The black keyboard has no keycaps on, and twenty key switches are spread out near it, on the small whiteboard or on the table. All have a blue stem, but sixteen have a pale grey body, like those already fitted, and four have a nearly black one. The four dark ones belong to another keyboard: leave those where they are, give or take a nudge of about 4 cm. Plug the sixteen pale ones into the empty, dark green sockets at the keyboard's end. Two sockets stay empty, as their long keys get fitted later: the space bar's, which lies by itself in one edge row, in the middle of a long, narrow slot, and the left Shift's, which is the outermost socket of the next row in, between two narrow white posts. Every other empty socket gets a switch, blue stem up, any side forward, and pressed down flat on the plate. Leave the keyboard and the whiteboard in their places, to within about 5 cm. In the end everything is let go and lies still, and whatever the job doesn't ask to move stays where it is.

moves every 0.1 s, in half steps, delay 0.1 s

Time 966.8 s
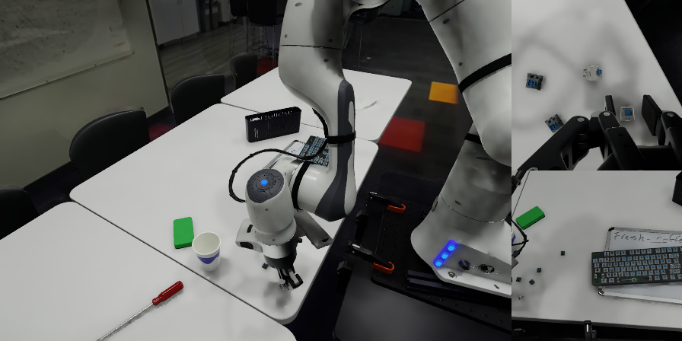C537 R517669354518598507545498410034e546505388

R505496497501496504500
R506496495e498490485
R506496495
R505494497
R500492500
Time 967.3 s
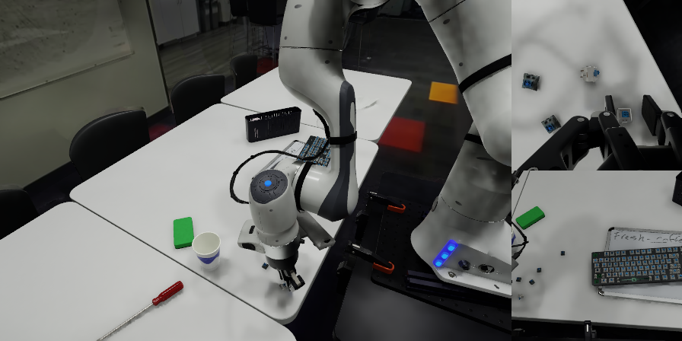C537 R518670353517598507546499411034e545505387

R499492504
R498494506
R501496504
hold
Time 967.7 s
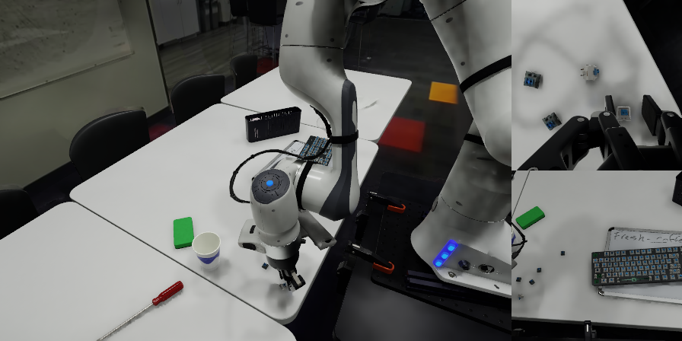C537 R518668354516598508546500411034e546504386

hold
hold
hold
hold
R498504499500500500473
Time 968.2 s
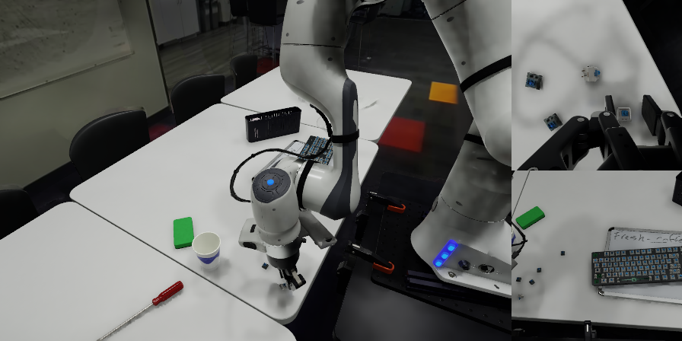C537 R518668354516598508546500411034e546504386

R496506499500500500473
R496506499500500500475
R496506499500500500485
R496506499500500500494
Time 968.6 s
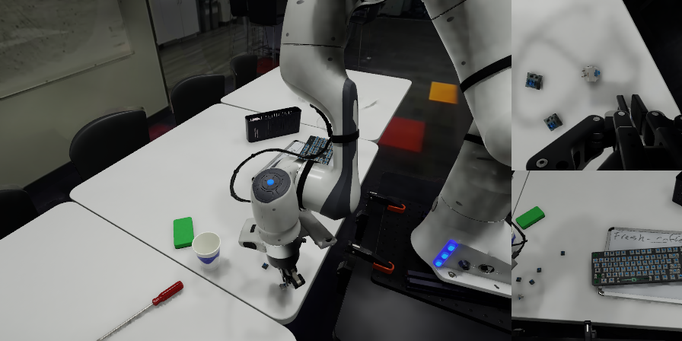C537 R518668354516598508546500411006e546504386

R496506499
R496506499
R497506497
R497506497
R497506497
R496504499
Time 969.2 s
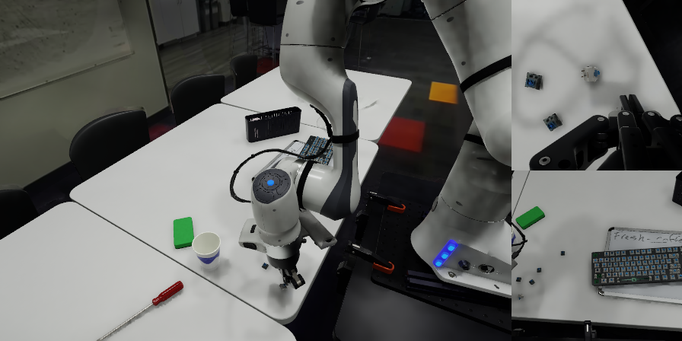C537 R518668353516598508546500411006e546504386

R498504499
hold
hold
hold
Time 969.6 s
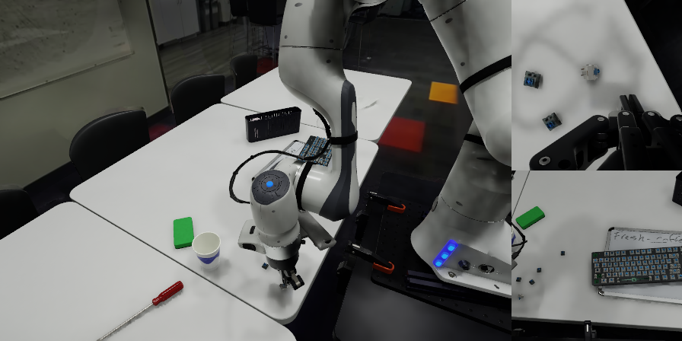C537 R518669353516598508546500411006e545505386

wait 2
R499498502500500500490
hold
R499498502500500500495
hold
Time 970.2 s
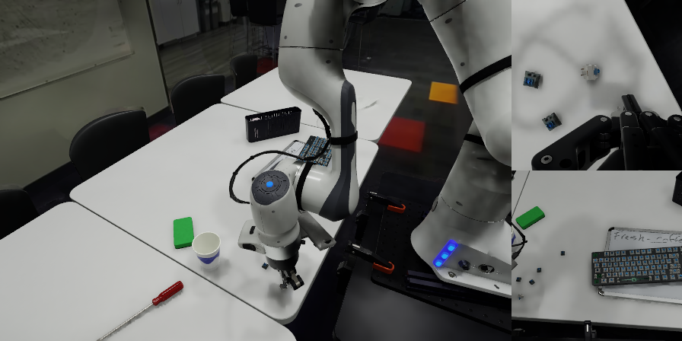C537 R517669353516598508546500411002e545504386

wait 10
R500458500
R500418500
R507396511503496497498
R519388527510490495498
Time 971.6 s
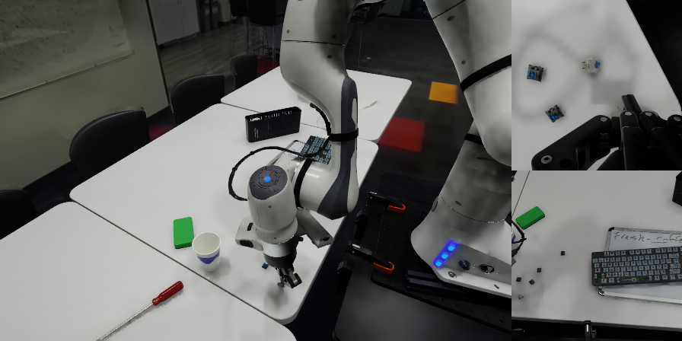C537 R515663353515599506545499411002e549500385

R538414558518480489498
R549440578524472483498
R547464571520476483498
R544480573518476483498
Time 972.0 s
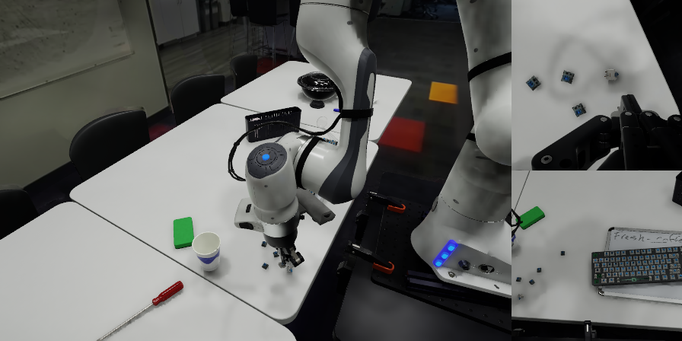C537 R518654363518597517555505416002e557492383

R543488576516478482498
R544492587517476480498
R535492570513480485498
R533492575515480486498
